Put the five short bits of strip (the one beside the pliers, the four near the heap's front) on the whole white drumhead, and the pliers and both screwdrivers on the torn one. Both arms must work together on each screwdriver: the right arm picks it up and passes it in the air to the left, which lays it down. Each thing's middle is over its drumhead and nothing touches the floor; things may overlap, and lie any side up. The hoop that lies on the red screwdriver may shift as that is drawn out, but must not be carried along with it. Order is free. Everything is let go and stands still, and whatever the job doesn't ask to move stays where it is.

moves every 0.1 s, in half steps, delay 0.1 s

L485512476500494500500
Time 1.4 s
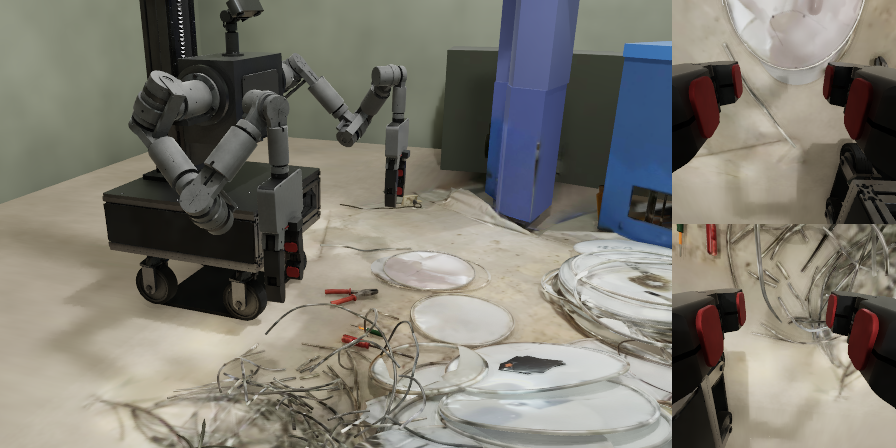C520 R469664596502600501470502405106e423602573 L554667785500600500464500407106e521602821

L469528460503488501500
L458538443502486499500e490518478
L448544432502484499500e488518479
L447546430503482501500
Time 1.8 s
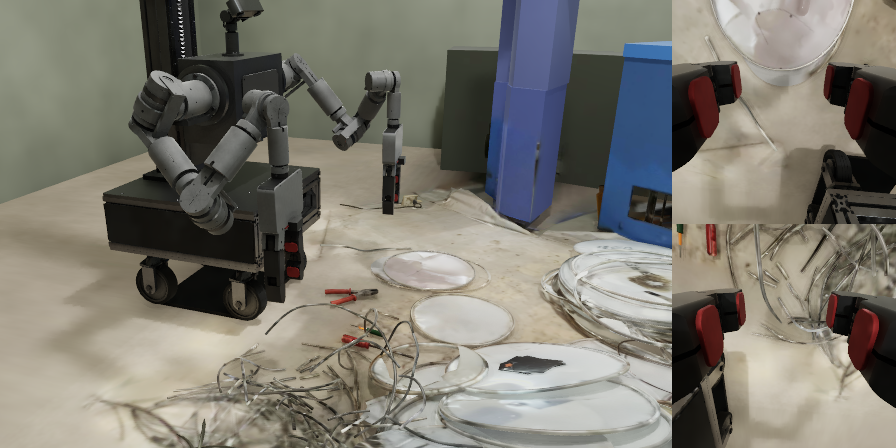C520 R469664596502600501470502405106e423602573 L545674769501600500476500403106e518607813

L450546431503482501500
L451544428500484500500
L449544429500484500500e482516462
L450546431503482501500e484512461
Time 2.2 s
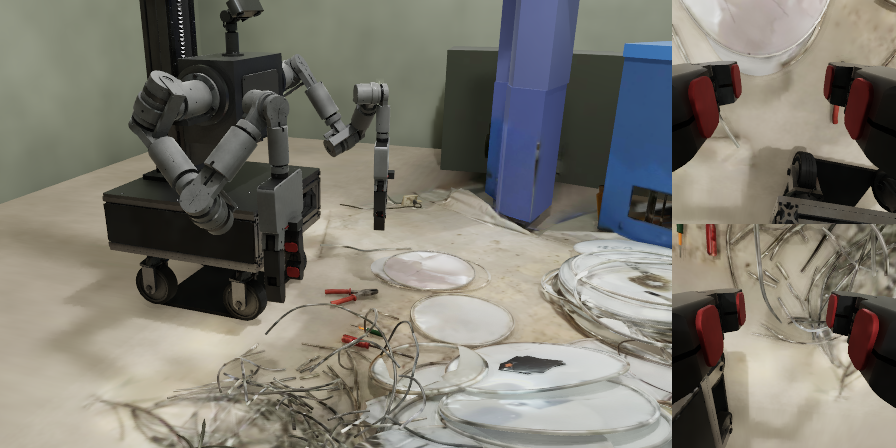C520 R469664596502600501470502405106e423602573 L536681754501600498488499401106e514611805

L450546431503482501500
L451546428502482499500
L451546428502482499500
L451544428502482499500
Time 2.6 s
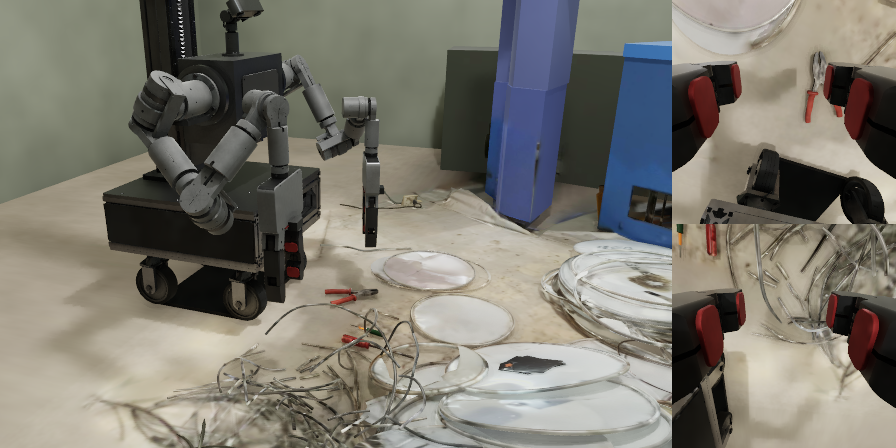C520 R469664596502600501470502405106e423602573 L525691735500600499503499400106e507614792

L449544429502484499500
L449546429502484499500
L451546428502482499500
L467562444502486499500
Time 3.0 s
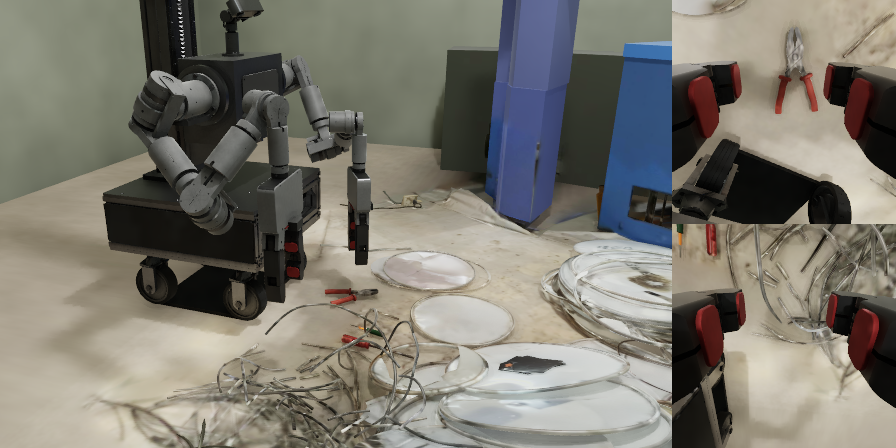C520 R469664596502600501470502405106e423602573 L514701717501600498516498401106e500616782

L480580462502490499500
L495572487
L505562509
L505536513
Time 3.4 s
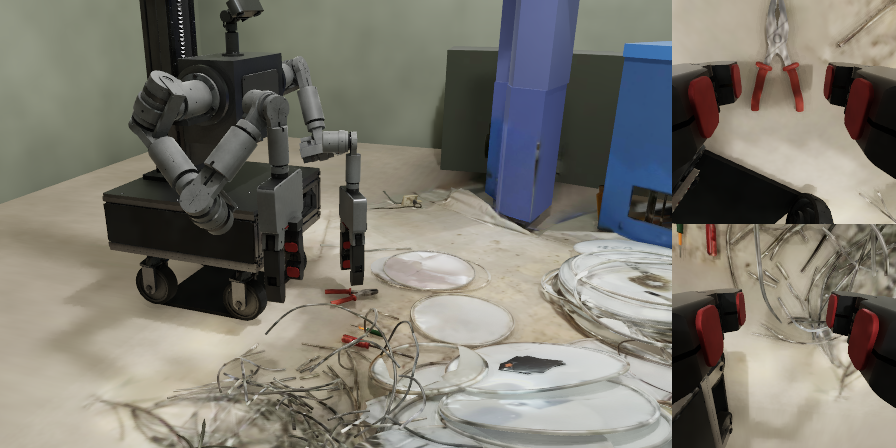C520 R469664596502600501470502405106e423602573 L514713713501600498520498402106e496616779

L502514512
L500506511
L498506511
L498506511
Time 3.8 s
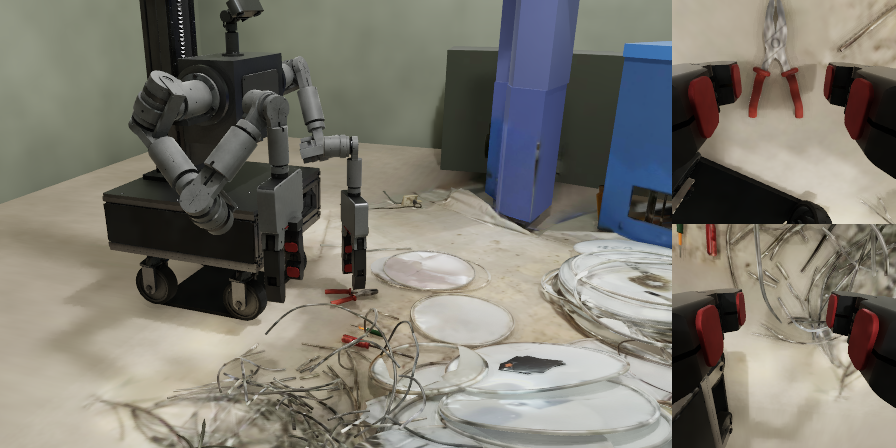C520 R469664596502600501470502405106e423602573 L514714713501600498520498402106e496617780

L500506511
L500504506
L499502504
hold
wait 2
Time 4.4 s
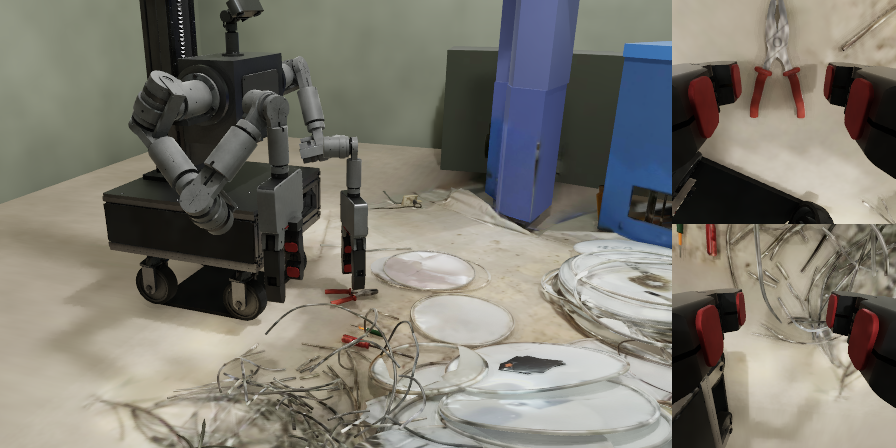C520 R469664596502600501470502405106e423602573 L514715714501600499520498402106e495618780

hold
L494522506
L488542513
L489544510
L494540506
L499536503
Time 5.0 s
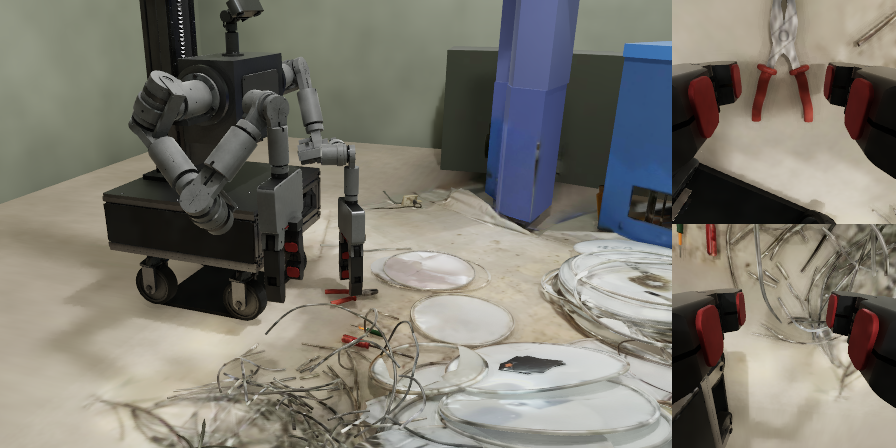C520 R469664596502600501470502405106e423602573 L512723716501600499520499402106e494620782

L500518500
hold
hold
hold
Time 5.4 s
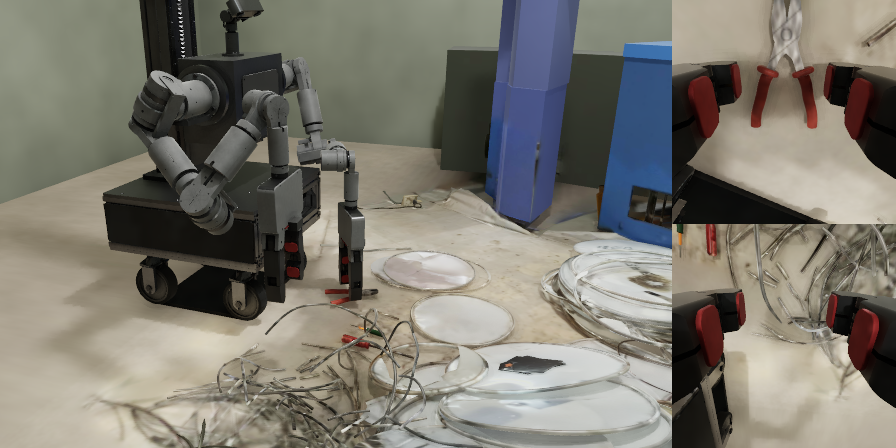C520 R469664596502600501470502405106e423602573 L512726716501600499520499402106e493620783

L500502500499500503500
L500504500
L500506500499500503500
L499506498
L500504500499500504500
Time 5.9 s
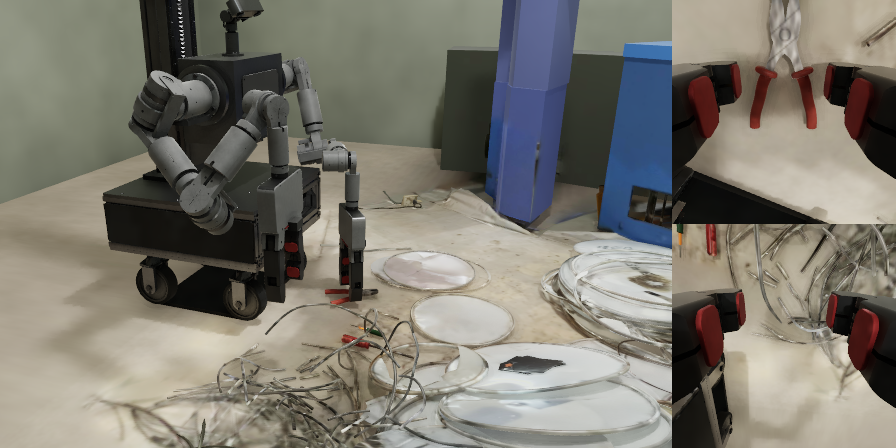C520 R469664596502600501470502405106e423602573 L512727716500600498520499402106e494620783

L500504500
L502504499e495500498
L499504498499500503500
L499506498
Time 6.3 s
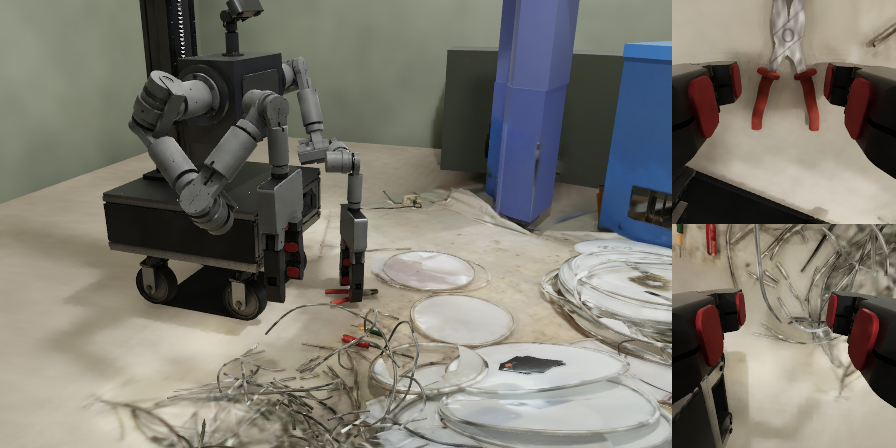C520 R469664596502600501470502405106e423602573 L513728716498600498520499402106e494620783

L500506500499500503500
L500504500
L499504498
hold
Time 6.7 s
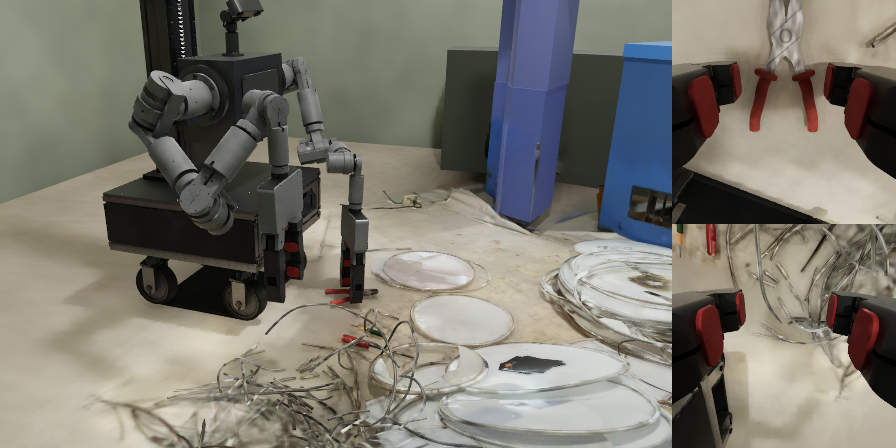C520 R469664596502600501470502405106e423602573 L512729716497600498520499402106e494620783

L500504500
L500504500
hold
L500502500
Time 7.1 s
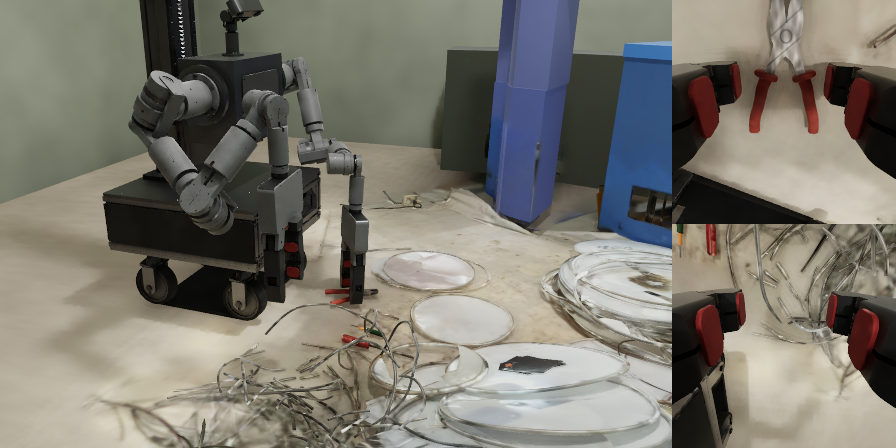C520 R469664596502600501470502405106e423602573 L513730716497600498520498402106e494620783

L500504500
hold
L500504500
L500506500
hold
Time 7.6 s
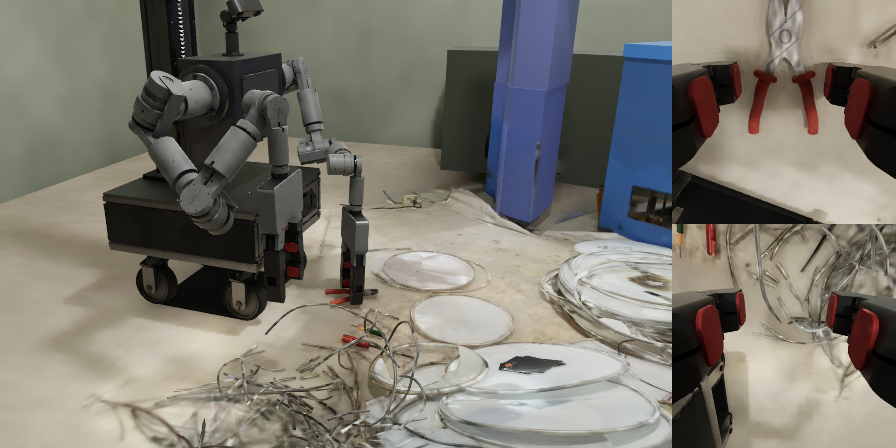C520 R469664596502600501470502405106e423602573 L513730716497600498520498402106e494620783

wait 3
L500498500
hold
L500500500500500500460
L500500500500500500460
L500498500500500500460
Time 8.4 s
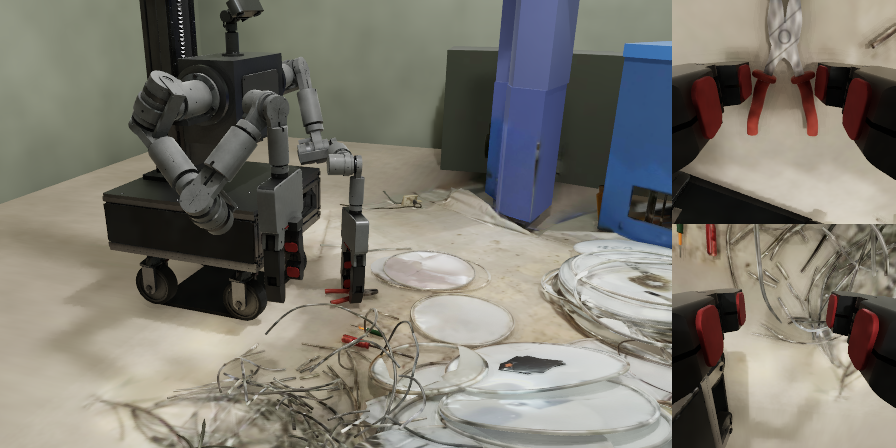C520 R469664596502600501470502405106e423602573 L513730716497600497520498402059e494620783

L500500500500500500460
L500500500500500500460
L500500500500500500460
L500500500500500500460
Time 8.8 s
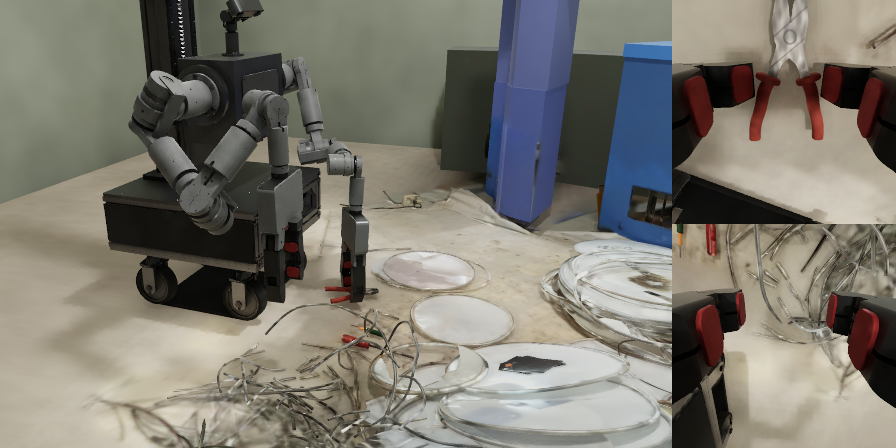C520 R469664596502600501470502405106e423602573 L513730716497600498520498402056e494620783

hold
L500502500
hold
L500502500
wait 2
L500486500
L498472501
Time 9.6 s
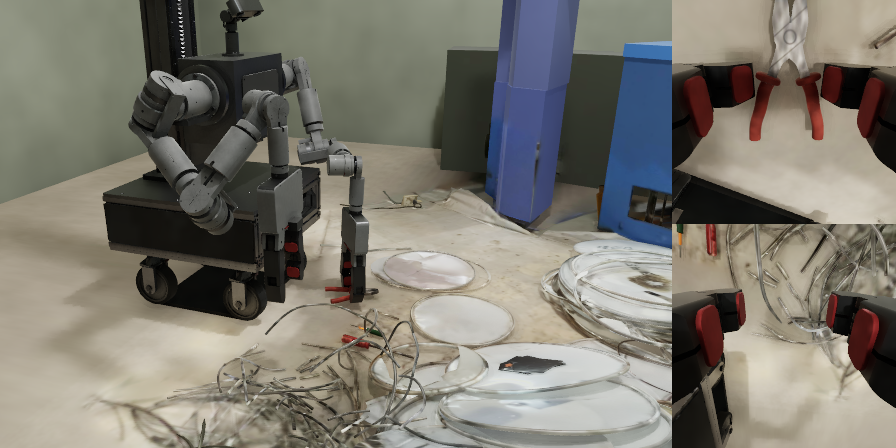C520 R469664596502600501470502405106e423602573 L512729717497600498519499402056e494620783

L501460502
L500450500
L500450500
L501454502
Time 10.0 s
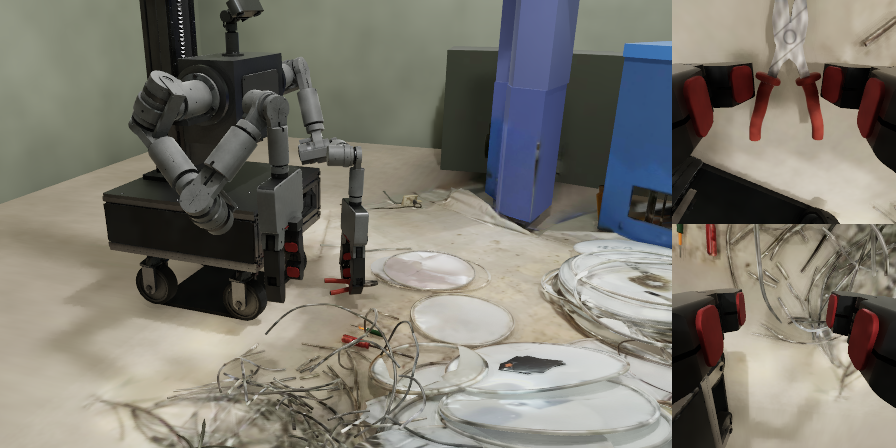C520 R469664596502600501470502405106e423602573 L512720717497600498519499402056e495620783

L501476502
L500496500
hold
hold
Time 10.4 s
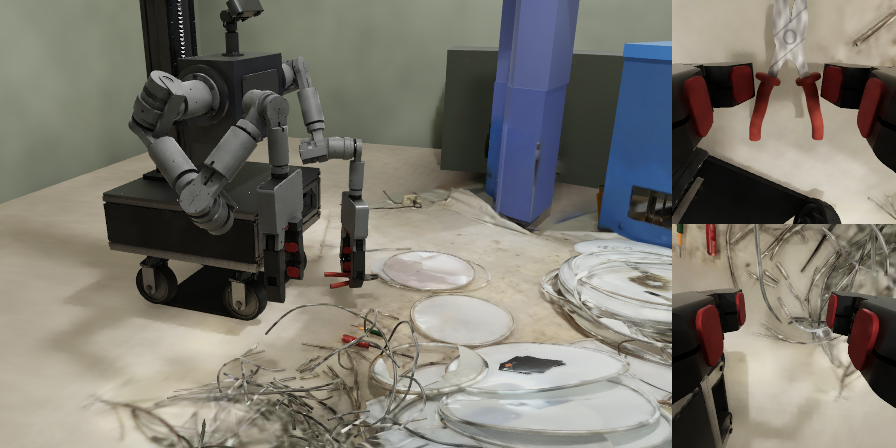C520 R469664596502600501470502405106e424602574 L512717717497600498519499402056e497619784

R512500517500526500500 L526496518499510498490
R523500534500552500500 L552492539501518497490
R532500548501570502500e536488519 L567492550501522497490
R538500552501580502500e541482519 L573490555501524496490
R540498554500582500500 L573490557501526496490
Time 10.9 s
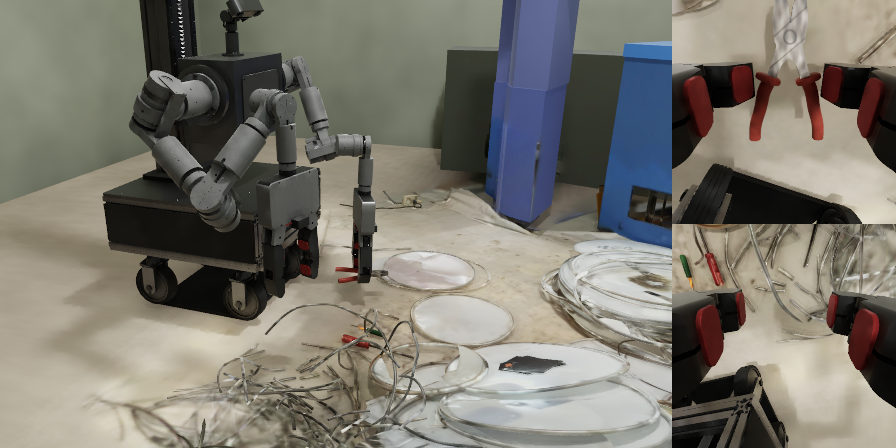C520 R476664606502600500421502438106e432601581 L527715728499600499500499400056e504617791

R539500554501582502500 L573490557501526496490
R539500554501582502500 L576494558501526496490
R539500556501582502500e541486538 L577496560501526496490
R539502556500580500500e536482536 L578498559501528496490e522490543
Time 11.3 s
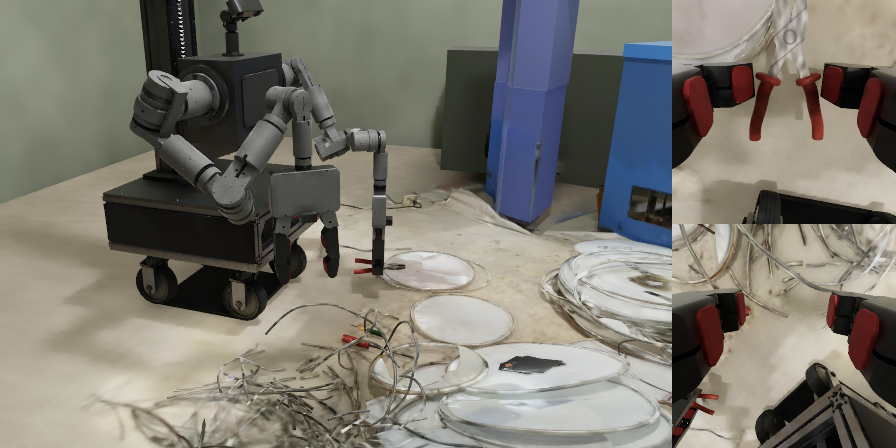C520 R484664618501600500400501497106e441600591 L543714740502600499480499402056e511614801

R538504552500582500500 L581500560502530495490e521488541
R540518545501582502500 L582502562502528493490
R542530540501582502500 L581502560500528494490
R544546533500582500500 L580502563501530496490
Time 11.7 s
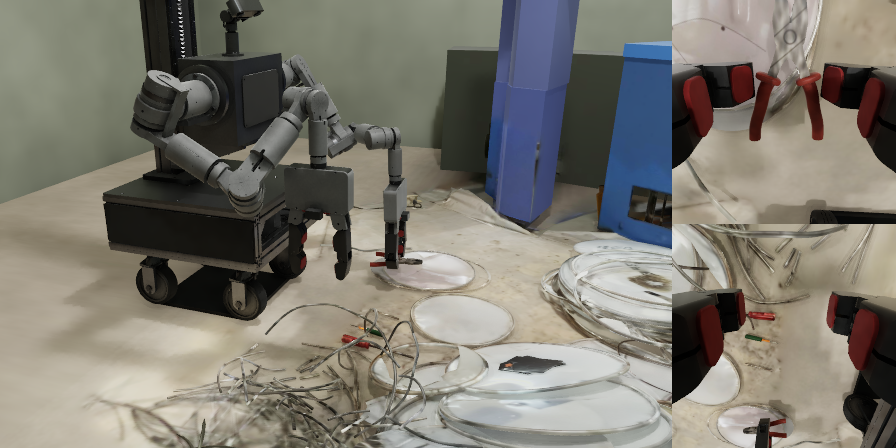C520 R491668626500600500414500551106e445601599 L558714751506600499461502408056e515610809

R542560529500582500500 L582502562501530496490
R542570523500582500500 L581502560501528496490
R543574519500584500500 L582502562501528496490
R543576519500584500500 L581500560501530496490
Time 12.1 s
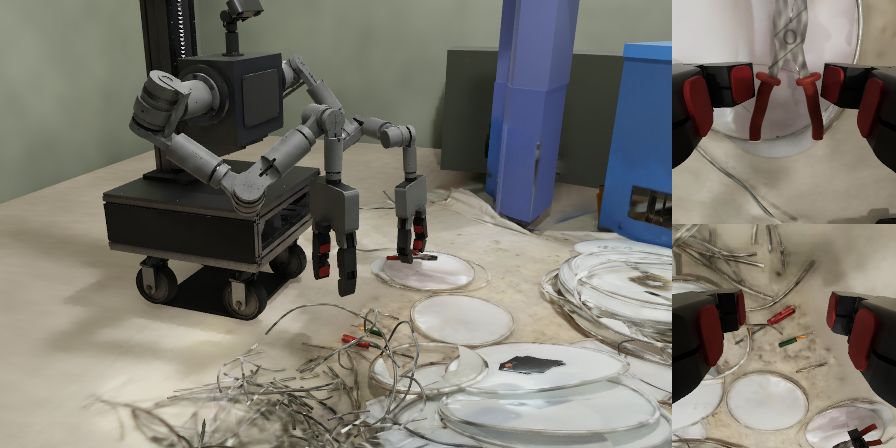C520 R500682631500600500461500592106e446605608 L575714765509600498441504420056e520605818

R545576520500582500500 L581500560500530494490
R546576522500582500500e508500535 L575506556500526494490
R546576522500582500500e510494535 L570512553501524496490
R528590518500562500500 L549524536501514497490
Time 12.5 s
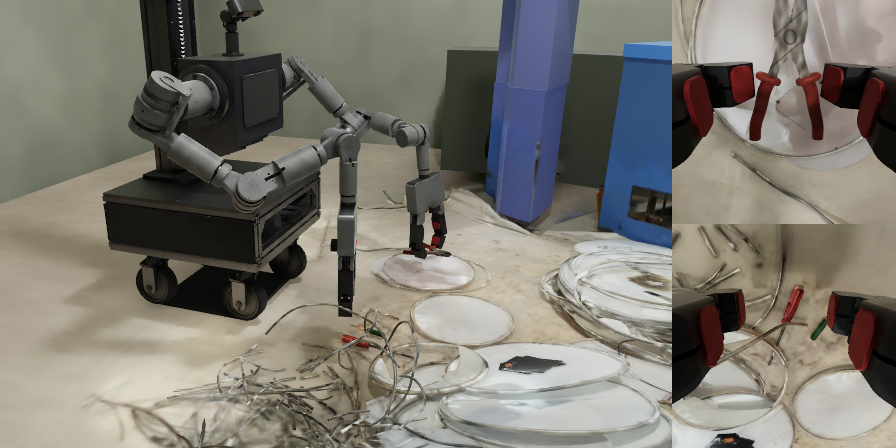C520 R511702636500600500528500596106e446607617 L592717779512599497425507435056e524599822

R514602516499544498500 L532534518499506498490
R500588511500522500500 L519540512
R494568506e492508501 L513542508
R494534502e497502492 L508524504500500500540
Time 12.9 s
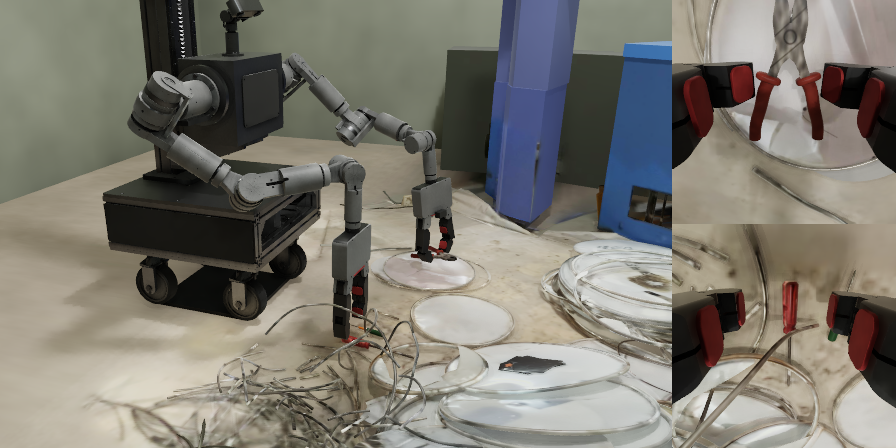C520 R511718638500600500541500591106e445609621 L596725782513599496424507436056e524598820

R498508501 L504504499500500500540
L501500497500500500540
L502500499500500500521
L500500500500500500528
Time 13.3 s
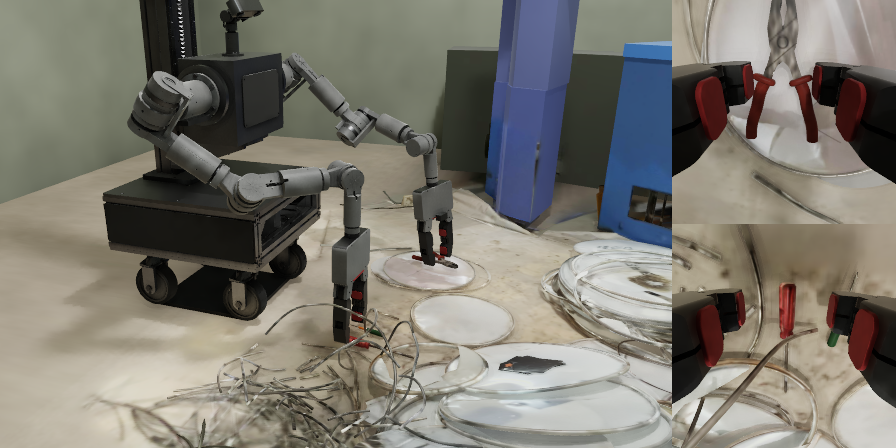C520 R510719639500600500541500591106e445609621 L597725781513599496424507436099e525598818

L500500500500500500506
hold
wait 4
L500474500
L500448500
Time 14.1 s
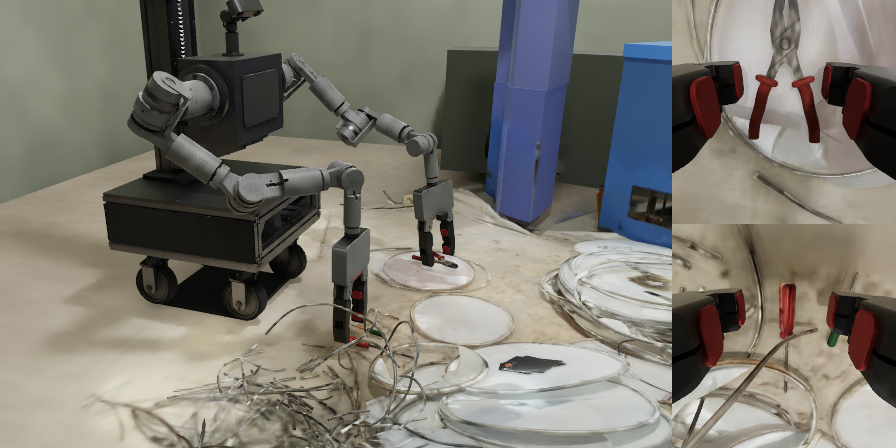C520 R510719639500600500541500591106e445609621 L596723781512599496423507436106e525597819

L500428500
L499418504
L499432504
Re505490485 L499450503
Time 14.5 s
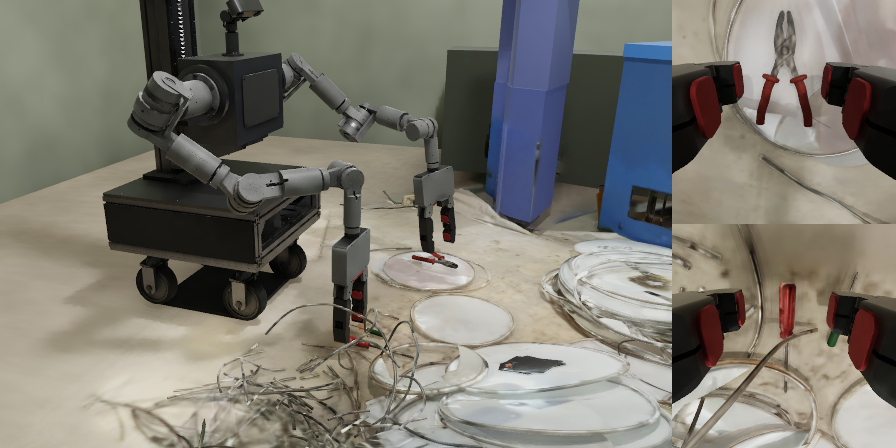C520 R510719639500600500541500591106e445609620 L597707781513599496423507436106e526594824

Re505490485 L500474500
L500494500
hold
hold
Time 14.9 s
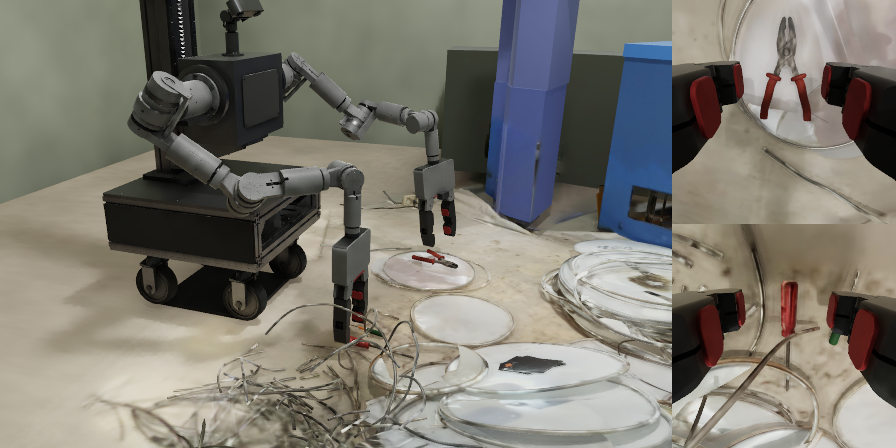C520 R511719638500600500541500591106e445608619 L597704781513599496423507436106e527593825

hold
hold
hold
hold
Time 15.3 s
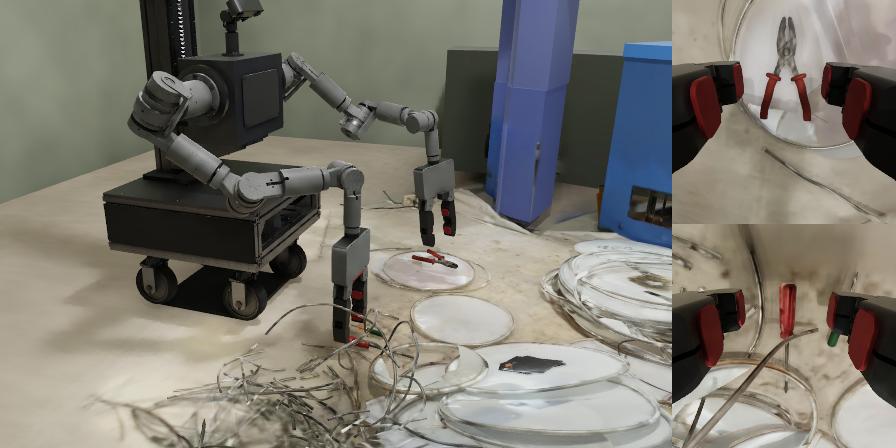C520 R510719638500600500541500591106e446608619 L597704781513599496423507436106e527593825

R501502502500500500460
R501504502501502502460
R501504502501502502477
R501504502500502500486
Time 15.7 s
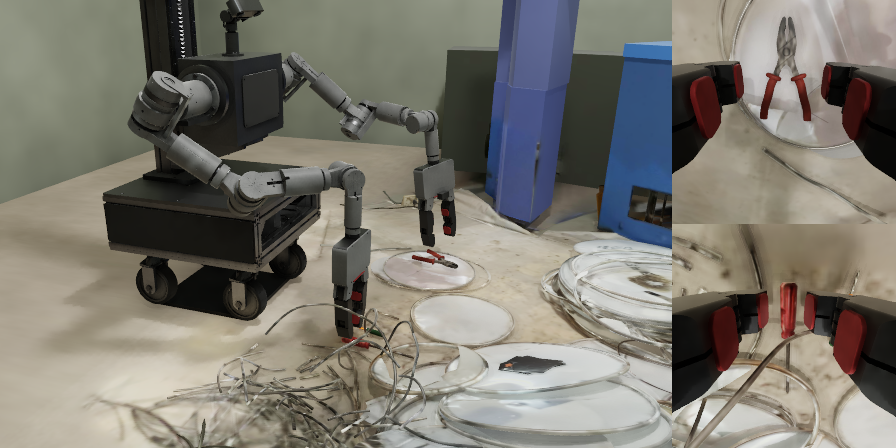C520 R510720637499600500543501590025e446607619 L597704781513599496423507436106e527593825

R501504504501502502520
R503504501e511484496
R501504502500500500506e507488491
R501504502500500500512
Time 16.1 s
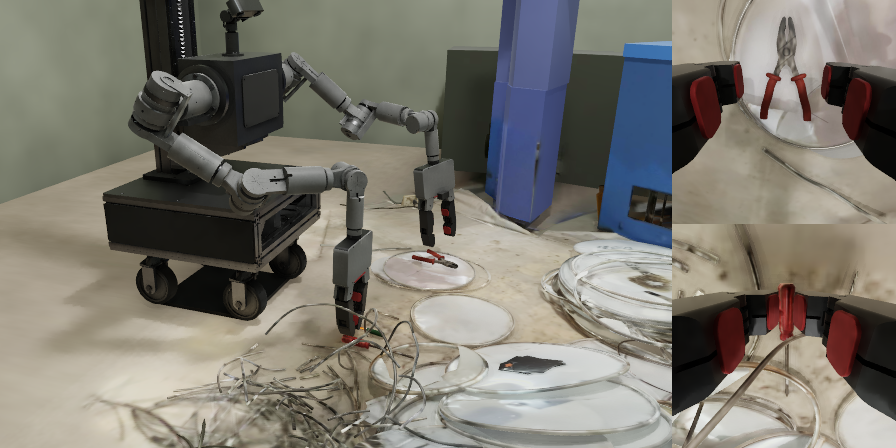C520 R511720639498600501543500590046e448605620 L597704781513599496423507436106e527593825

R500504500501502502500
R501504502
R501504502501500502511
R501504502501502502507
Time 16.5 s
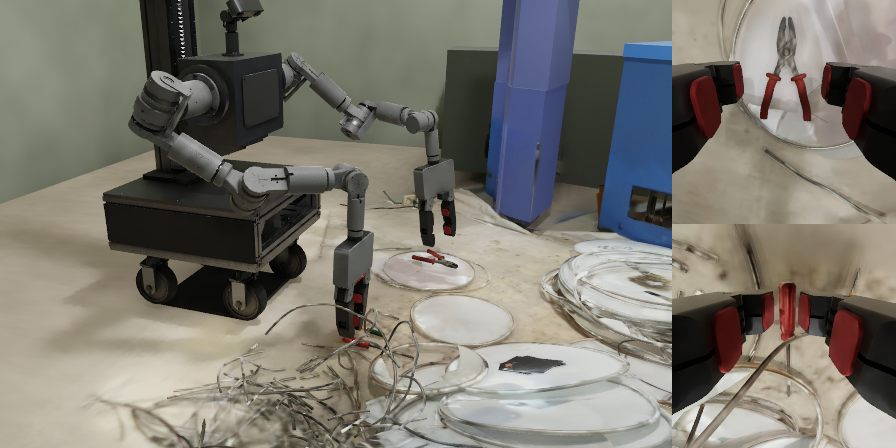C520 R511721639497600501544501590047e448605620 L597704781513599496423507436106e527593825

R501504502
R501506502
R501506502501502502511e510486499
R501504502501502502508e510484499
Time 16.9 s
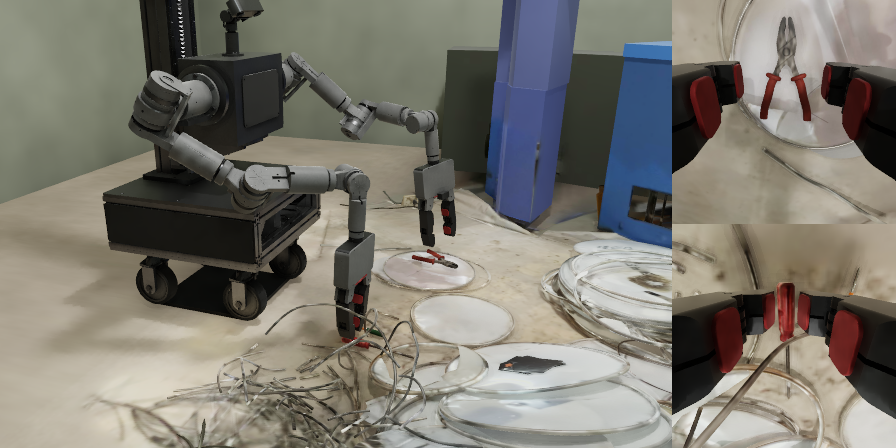C520 R511722640496600502545500589045e449603621 L597704781513599496423507436106e527593825

hold
R501504502
R500506500501500502513
R500506500501502502506
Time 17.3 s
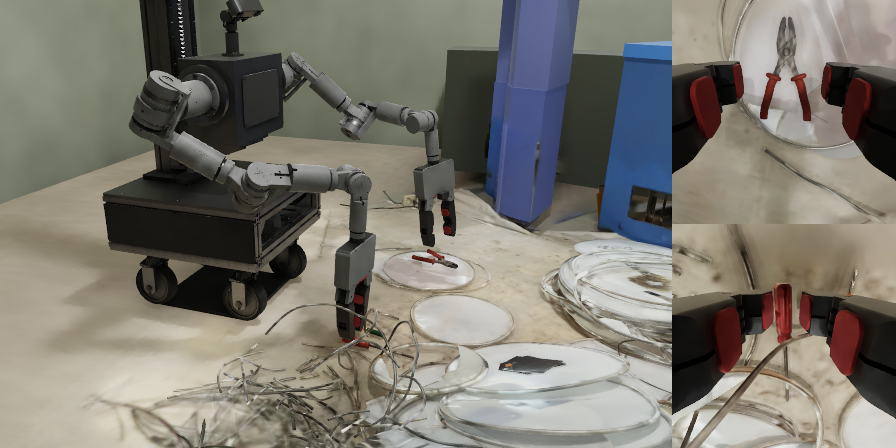C520 R511723639495600502546501589047e450602621 L597704781513599496423507436106e527593825

R501504502
R501504502500500500506
R501504502501500502513
R501504502
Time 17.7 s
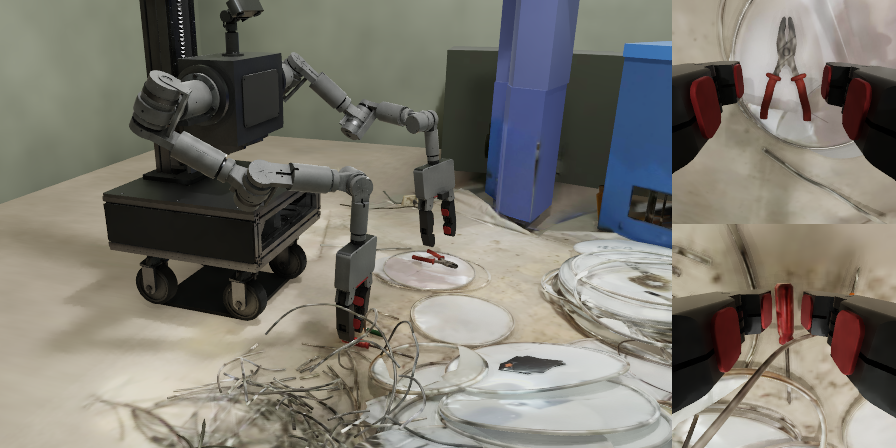C520 R511724639495600502546501589043e451601623 L597704781513599496423507436106e527593825

R503504503e505494496
R500504500500500500512e501496491
R500504500
R500506500
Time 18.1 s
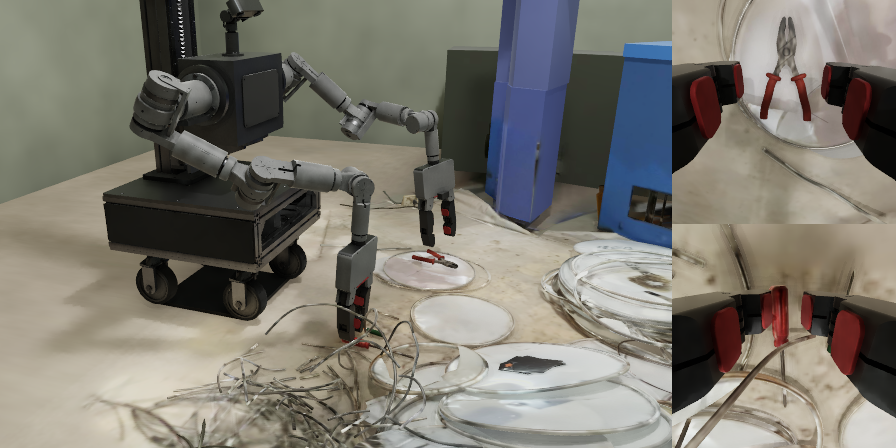C520 R511725640494600502546500589035e452599624 L597704781513599496423507436106e527593825

R500506500
R500504500500500500511
R500504500500500500505
R500504500
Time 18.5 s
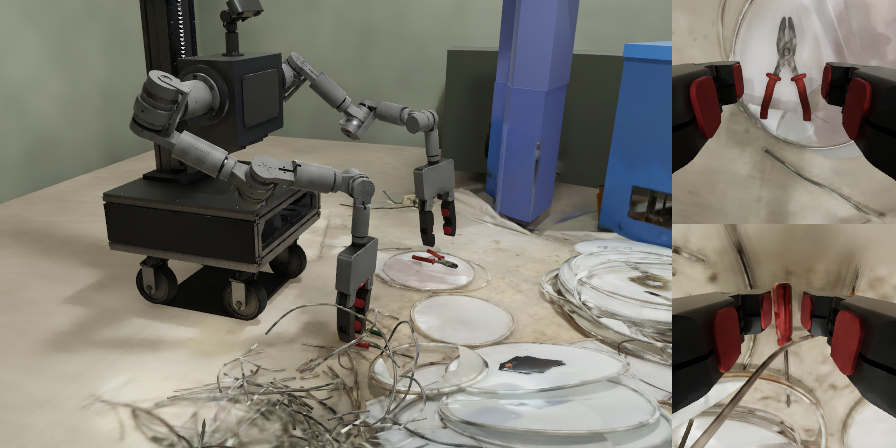C520 R511726640495600502547501589031e453599625 L597704781513599496423507436106e527593825

R500504500500500500506
R500506500500500500512
R501506502
R501504502
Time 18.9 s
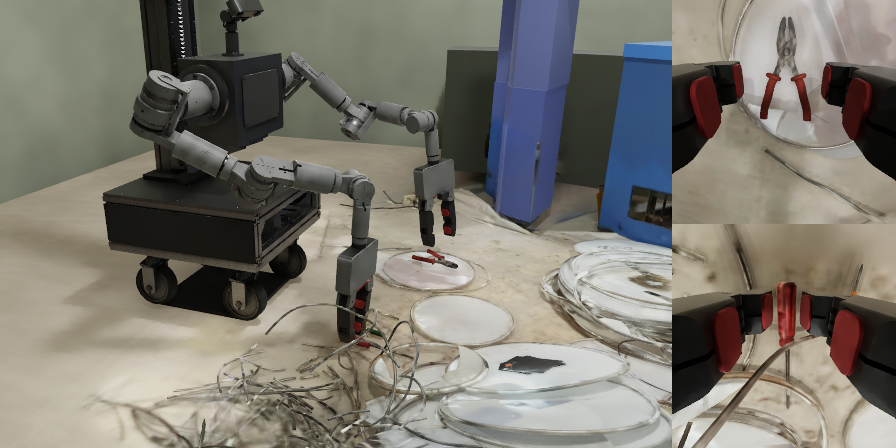C520 R511727640495600502547501588032e453598626 L597704781513599496423507436106e527593825

R501504502500500500506e503494497
R501504502500500500511
R501504502
R500504500
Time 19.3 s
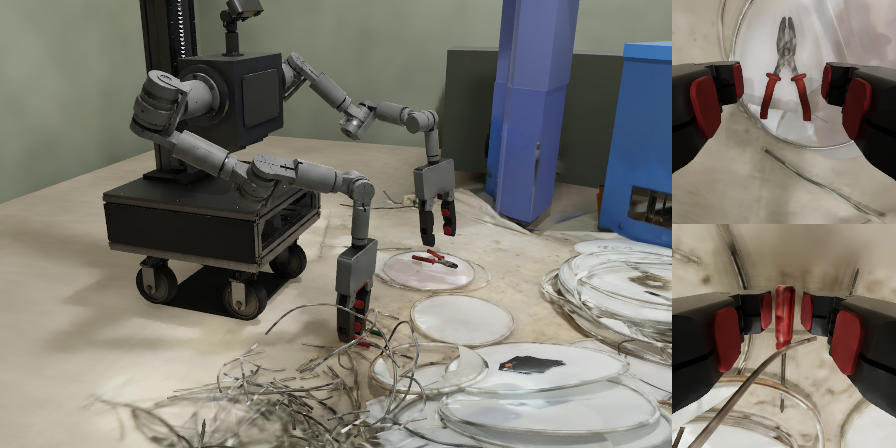C520 R511727641494600502546500589032e453598627 L597704781513599496423507436106e527593825

R501504502500500500507
R501504502500500500514
R501504504
R501504502
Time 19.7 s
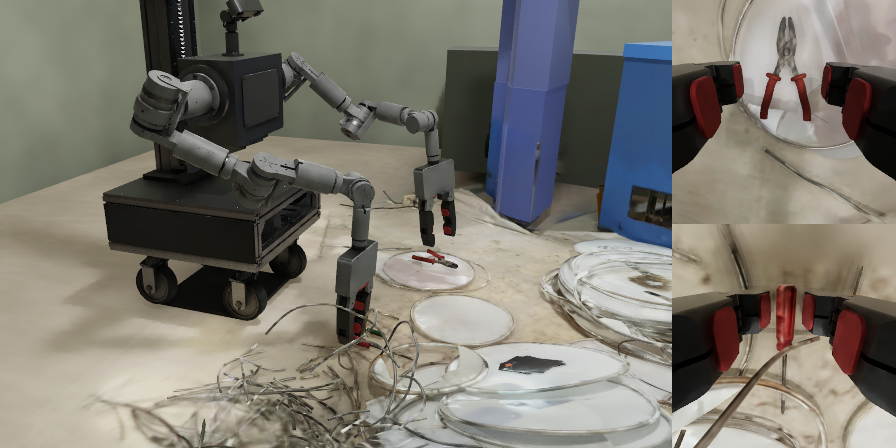C520 R511728641494600502547501588038e453597629 L597704781513599496423507436106e527593825

R503504503
R501504502500500500505
R501504504500500500509
R503504503500500500510
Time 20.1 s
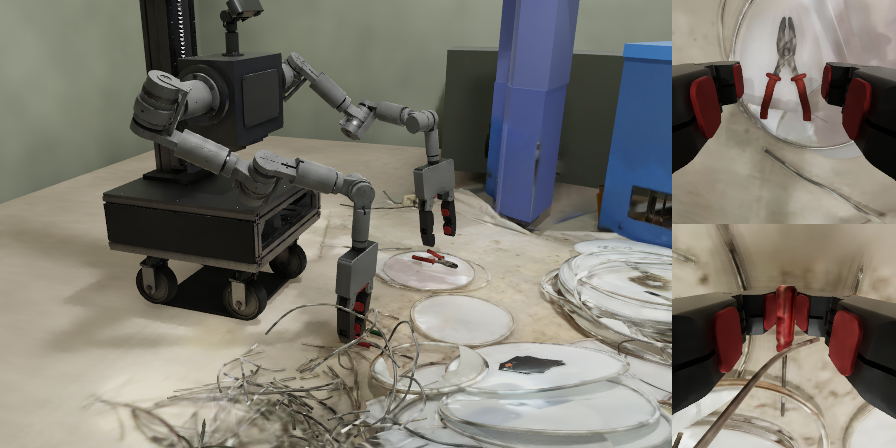C520 R511729641494600502547500588037e454596631 L597704781513599496423507436106e527593825

R501502502500500500509
R500502500500500500507e502496499
hold
R501502504
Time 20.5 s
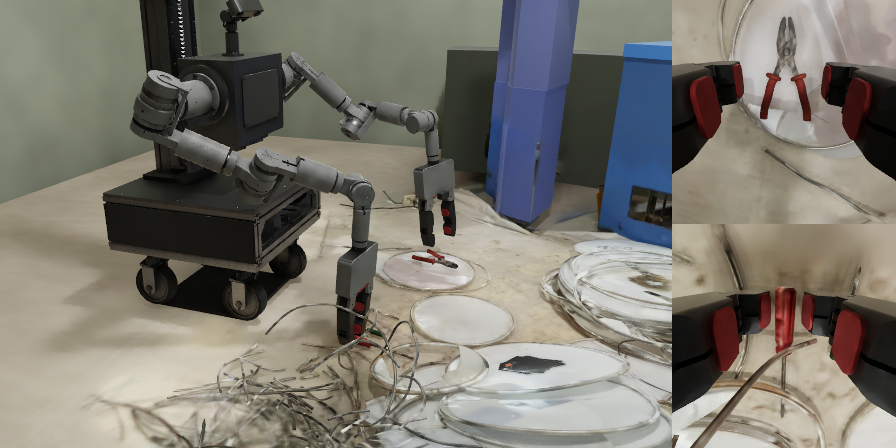C520 R512730642495600502547500589046e454595634 L597704781513599496423507436106e527593825

R502502499
R499504498
R500504500
hold
